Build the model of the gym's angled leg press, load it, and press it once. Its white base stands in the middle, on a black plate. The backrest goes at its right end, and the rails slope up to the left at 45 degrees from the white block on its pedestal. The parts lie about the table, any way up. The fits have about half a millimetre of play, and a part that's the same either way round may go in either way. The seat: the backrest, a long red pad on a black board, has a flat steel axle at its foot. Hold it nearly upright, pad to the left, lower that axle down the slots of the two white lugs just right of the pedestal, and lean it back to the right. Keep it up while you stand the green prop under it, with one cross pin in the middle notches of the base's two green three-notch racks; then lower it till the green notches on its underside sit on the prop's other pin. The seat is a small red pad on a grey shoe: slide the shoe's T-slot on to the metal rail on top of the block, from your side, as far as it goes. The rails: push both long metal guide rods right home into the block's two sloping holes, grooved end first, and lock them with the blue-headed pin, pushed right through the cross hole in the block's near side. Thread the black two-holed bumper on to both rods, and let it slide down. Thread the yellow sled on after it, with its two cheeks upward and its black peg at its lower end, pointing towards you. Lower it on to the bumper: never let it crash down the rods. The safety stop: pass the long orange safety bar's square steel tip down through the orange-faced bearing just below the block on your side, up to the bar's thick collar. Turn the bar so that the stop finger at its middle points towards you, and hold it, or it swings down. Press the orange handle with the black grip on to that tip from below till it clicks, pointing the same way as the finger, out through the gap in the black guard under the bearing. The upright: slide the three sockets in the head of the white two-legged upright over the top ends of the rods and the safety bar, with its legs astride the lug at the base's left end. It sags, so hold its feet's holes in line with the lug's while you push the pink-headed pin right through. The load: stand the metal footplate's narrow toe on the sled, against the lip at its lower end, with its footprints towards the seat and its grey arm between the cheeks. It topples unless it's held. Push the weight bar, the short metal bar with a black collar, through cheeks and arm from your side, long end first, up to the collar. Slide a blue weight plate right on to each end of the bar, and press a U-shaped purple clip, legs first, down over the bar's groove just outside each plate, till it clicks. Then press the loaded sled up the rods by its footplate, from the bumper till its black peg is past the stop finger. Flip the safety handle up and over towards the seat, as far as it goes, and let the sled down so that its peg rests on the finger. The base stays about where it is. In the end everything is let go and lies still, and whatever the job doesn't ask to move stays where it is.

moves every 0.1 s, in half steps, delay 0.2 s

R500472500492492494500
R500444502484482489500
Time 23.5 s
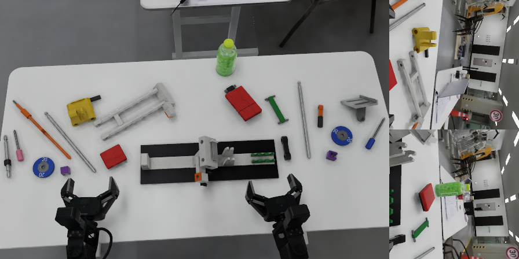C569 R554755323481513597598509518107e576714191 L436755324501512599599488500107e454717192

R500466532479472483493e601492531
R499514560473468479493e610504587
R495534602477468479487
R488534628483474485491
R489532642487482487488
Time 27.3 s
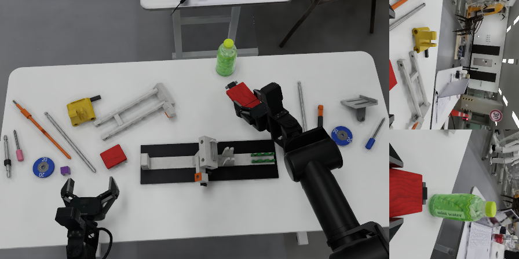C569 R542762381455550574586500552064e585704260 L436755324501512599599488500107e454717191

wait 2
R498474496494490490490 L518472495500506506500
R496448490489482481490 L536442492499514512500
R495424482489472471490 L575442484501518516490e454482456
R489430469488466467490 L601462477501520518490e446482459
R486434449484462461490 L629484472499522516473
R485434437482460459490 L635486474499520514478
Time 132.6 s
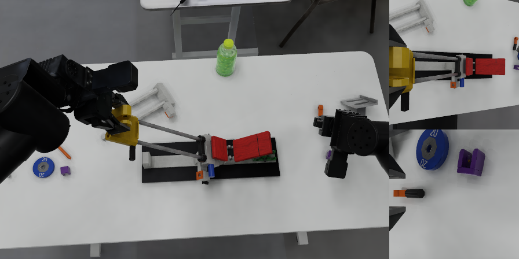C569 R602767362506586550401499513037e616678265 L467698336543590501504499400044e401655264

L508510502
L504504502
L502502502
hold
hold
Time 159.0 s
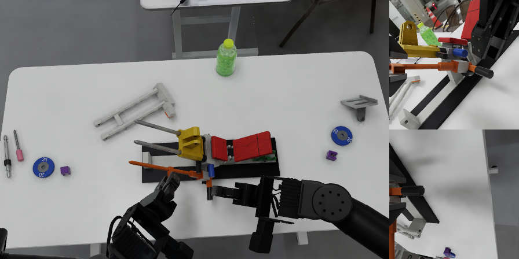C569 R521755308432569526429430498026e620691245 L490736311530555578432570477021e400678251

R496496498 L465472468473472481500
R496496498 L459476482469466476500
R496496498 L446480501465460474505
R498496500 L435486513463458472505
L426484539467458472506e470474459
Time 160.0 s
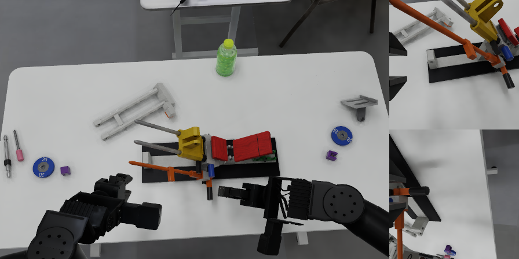C569 R524753307432569526429430498026e624688244 L461734310518586547492549413029e389670238

L433550611469460476505
L443556613471462479500
L461564610473466481500
L471566611477470481500
L487564598481474483500
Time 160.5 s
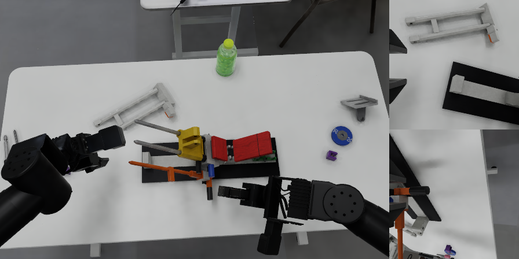C569 R524752307432569526429430498026e624687244 L443747335522594528532520407034e396675248

L492562584483476487500
L507556564488486491500
L510552551492492496500
L509530526
L506508510
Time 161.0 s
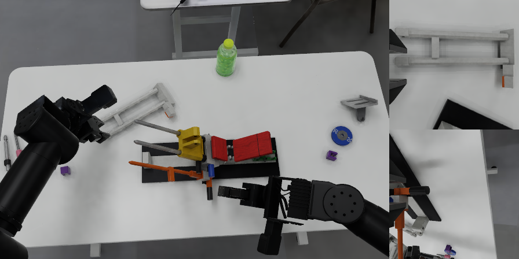C569 R524752307432569526429430498026e624687244 L440763355529594518549502413035e416681265

L502496504
L504498502
L504498502
L504498502
L504498502
L504498502
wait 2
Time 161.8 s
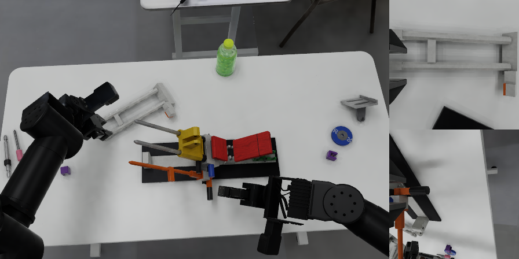C569 R524752307432569526429430498026e624687244 L440766357529594517551500414035e422682269

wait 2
L502500496
L506500490
L507502486
L500502492
L496502498
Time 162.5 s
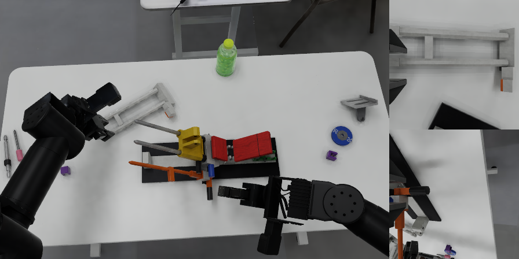C569 R524752307432569526429430498026e624687244 L442765356529594516550500413035e421682268

L494500502
L494500502
L494500504
L494500504
L494502502
hold
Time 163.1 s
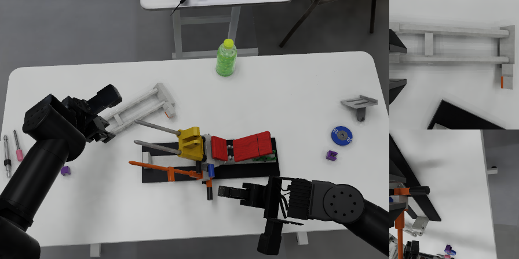C569 R524752308432569526429430498026e624687244 L443765355529594516550500413035e420682267

hold
hold
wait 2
L506522504
L514544509
L520546507
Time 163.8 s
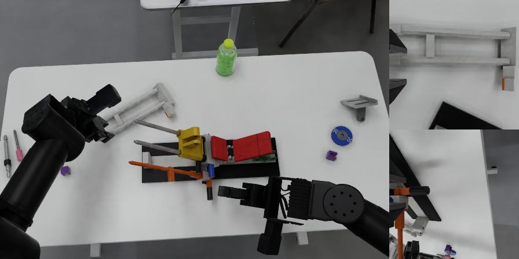C569 R524752308432569526429430498026e624687244 L442766356529594517550500414035e421682268

L516538503
L510528502
L510522504
L508512504500500500465
L504504502500500500465
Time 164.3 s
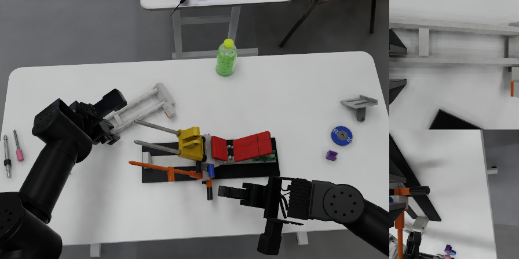C569 R524752308432569526429430498026e624687244 L444775357529594517551500414035e429684271

L502500500500502500476
L504498500500502500487
L504498500500502500487
L504500500500502500487
L504490498
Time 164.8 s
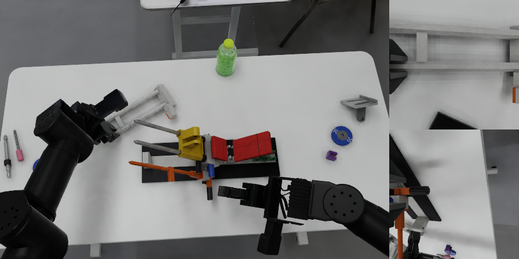C569 R524752308432569526429430498026e624687244 L445776358529594517551500414014e431684272

L504478494
L502452490
L501434486
L502452492
L504482498
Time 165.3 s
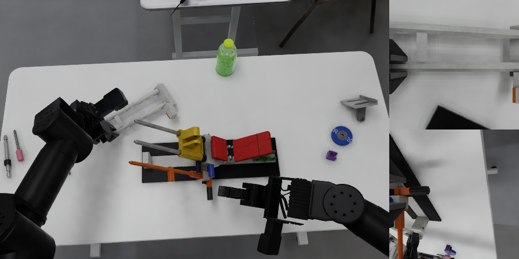C569 R524752308432569526429430498026e624687244 L445770356528594517551500414014e426684269

L504498498
hold
hold
hold
hold
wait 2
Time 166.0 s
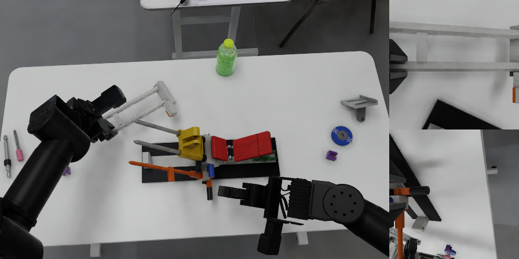C569 R524752308432569526429430498026e624687244 L445766356529594517550500414014e420683267

R490468498496500504500 L492462498500500490490
R482436495490500508500 L482426493501502482490
R459416512490500510500 L461400484503504470490
R441414525490500508500 L457394470504506458490
R418404536490500510508 L459404442505506446490
R416398544490500510508 L468416420503506440490
R415394552491502512511 L485448401501508438490
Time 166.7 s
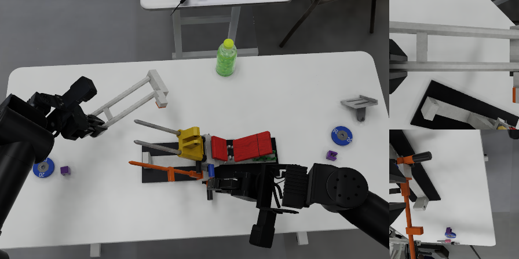C569 R514736309428567519433426506027e620687250 L441745350555582516544488411014e407679259

R419394554492502510506 L501468394503508436490
R421394554490500510508 L519494391501508436490
R421392556492500510506 L527508393499508438490
R427392561490502510507e419484564 L534514414499508444490
R431392559488502509500e417476562 L537514432498506450490
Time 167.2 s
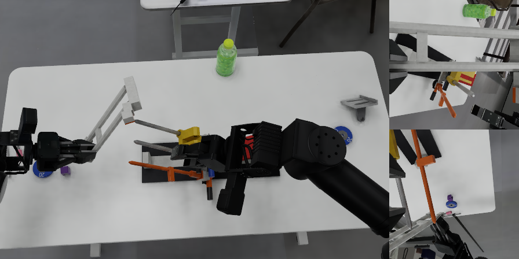C569 R494711320423562512439422514041e604688266 L443732327592536512524471407014e396683240

R441402557487502511500 L542500458500504460490
R449412554489502512500 L543492474499504470490e529540487
R454448546488502509500 L527492489501502484490e518524493
R454476536488500509500 L510498496
R473498519492500506500
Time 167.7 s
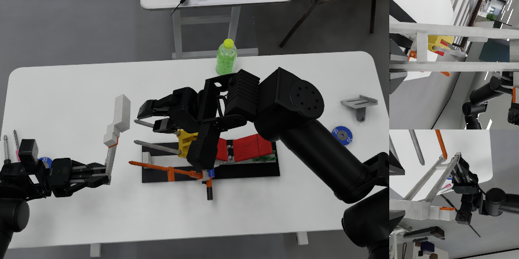C569 R478688333417556506447419524046e587682279 L452732314600501507507465407014e401693233

R492502506
hold
hold
R482512499
R470520501
R466524498500498498500
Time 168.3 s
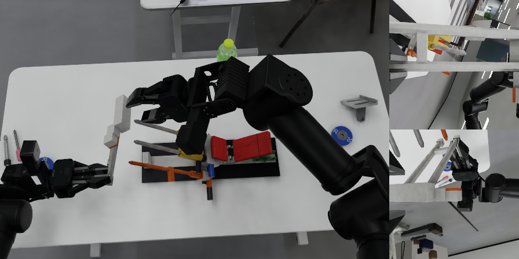C569 R474686337415553504450418528046e581680282 L453731314600500507506465407014e402694233

R482514499
R484512499e498484510
R484512501e500482510
R488516503
R490512502500498500500
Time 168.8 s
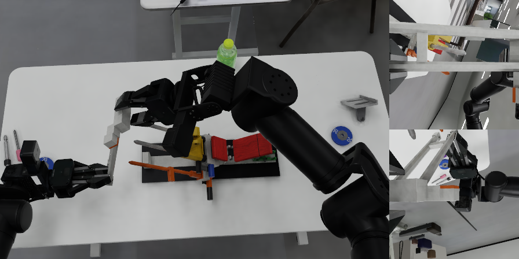C569 R467689337415552503450418528046e577679283 L453731314600500507506465407014e402694233

R490508500
R492508502
R490508502e500486508
R486510499e500484508
R496510502500500496460
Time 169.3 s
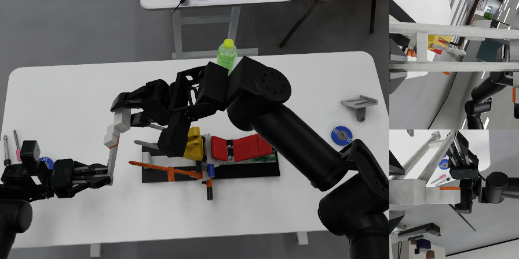C569 R464692337415552502450418527046e575677284 L453731314600500507506465407014e402694233

R500506502498502498460
R500502500500502500465
R500502500500500500473
R500502500500500500473
R500502500500500500473
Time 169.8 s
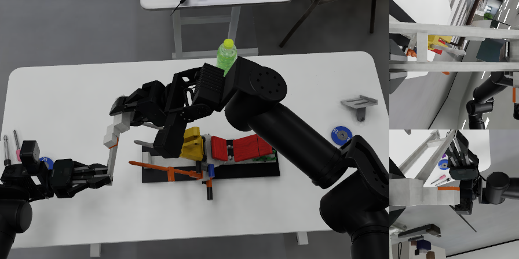C569 R463693337415553502449418527028e575676285 L453731314600500507506465407014e402694233

hold
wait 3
L500500500500500500514
L500500500500500500512
L500500500500500500510
R500496500
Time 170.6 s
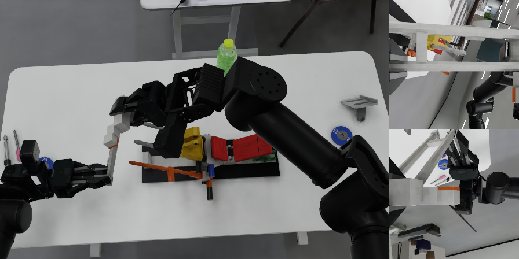C569 R463693337415553502449418527028e575676285 L453731314600500507506465407019e402694233

R500496502
R500496502
R500496500
hold
hold
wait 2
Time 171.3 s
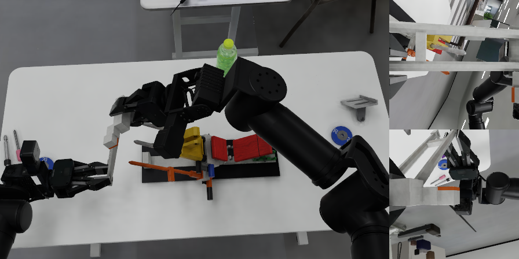C569 R463693337415553502449418527028e575676285 L453731314600500507506465407024e402694233

L484500499
L470500499
L446500495
L430498495
Re506488504 L450500498
Re506488504 L482498501
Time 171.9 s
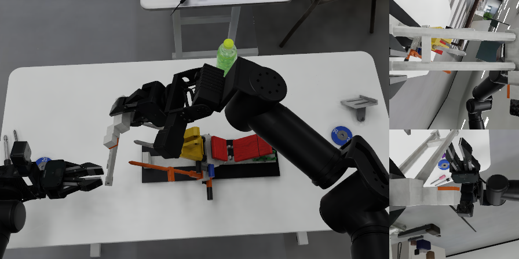C569 R463693337415553502449418527028e575676285 L446731313600500507506465407024e402694233

hold
hold
L486502497492492508500
L470504499485480515500
L464512504479468523500
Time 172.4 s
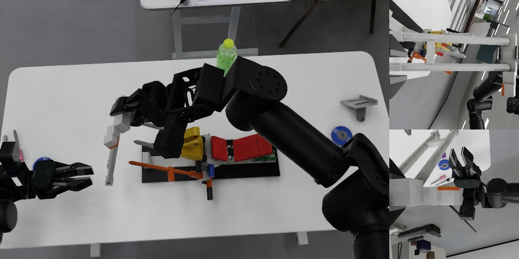C569 R463693337415553502449418527028e576675286 L442731314600501508508464407024e400692233

L472518505475466527500
L468524506471462531500
Re508484506 L459528514470458533500
Re508482506 L449532516468458535506
R504502502 L443534519468458535506
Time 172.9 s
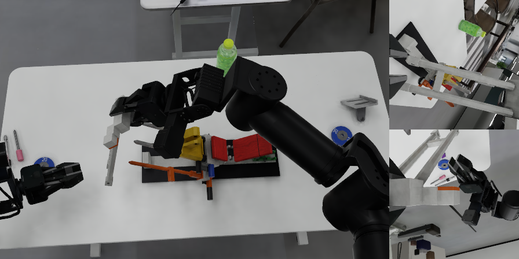C569 R463693337415553502450418528028e576674286 L433735318589526536545452425024e389680223

L431536525468458535507
L427536527468458533500
L418534532470456533505
L414532536472456535500
L408536538472456533505
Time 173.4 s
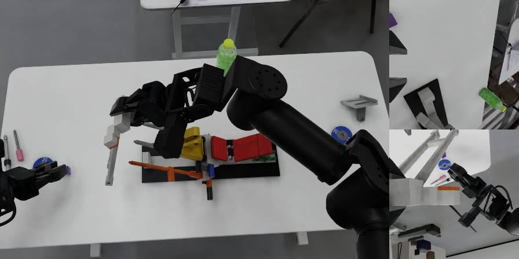C569 R463693337415553502449418527028e577673286 L418745323561560552579453461032e384669220

Re506486506 L406534538472456531500
Re506484506 L406536538472456531500
L410536536472456531500
L424536532475460527500
L437534529479466523500
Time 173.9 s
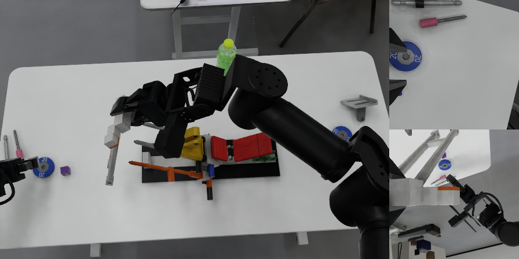C569 R463693337415553502449418527028e578671287 L391756331513588546597480511037e389676232

L453538526485476517500
L465542522489482512500
L481528513494490506500
L498508506
hold
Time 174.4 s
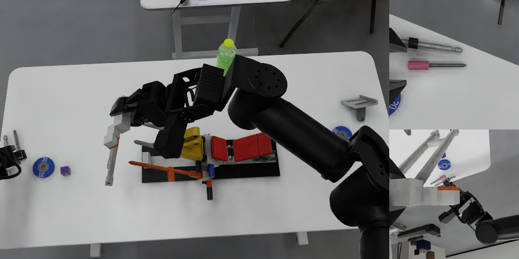C569 R463693337415553502449418527028e578670287 L377766336489594533594499535037e399680248

hold
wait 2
L498524506
L493546514500502502500
L499548514
L501536512
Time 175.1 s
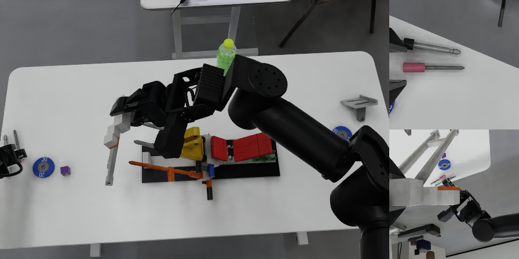C569 R463693337415553502449418527028e578670287 L376769338487594532593500536037e402681252

L498526510
L500522508
L500510506500500500463
L502502502500500500463
L500500502500500500474
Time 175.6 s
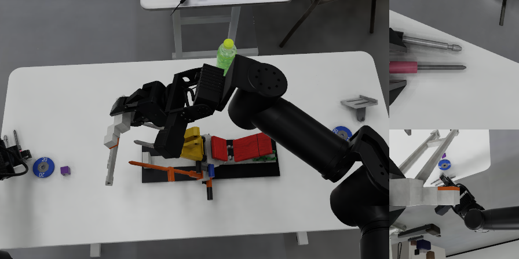C569 R463693337415553502449418527028e578670287 L375777340487594532593501536037e409681259

L498500500500500500485
L498500500500500500485
L500500500500500498485
L502490498
L502480496
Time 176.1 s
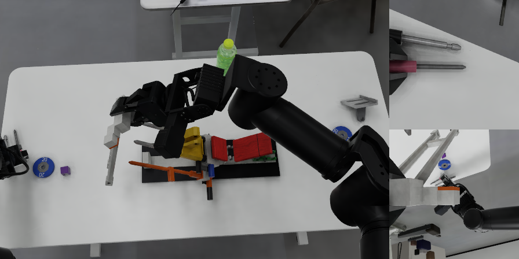C569 R463693337415553502449418527028e578670287 L375777340487594532593501536016e409681260

L500454492
L499434486
L496454492
L494484498
L498502498
